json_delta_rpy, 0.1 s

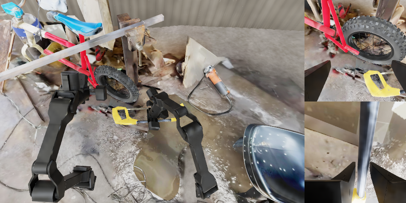R 364 6 49, -9 30 -95, -99 -14 5, 16. L 356 276 359, 79 0 -61, 1 -100 1, 86. Camera -115 -19 1003, 54 1 -84, 6 -100 2

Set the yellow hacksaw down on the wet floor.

{"right": {"position": {"x": 0.8, "y": 0.6, "z": -0.1}, "grip": 0.00}}
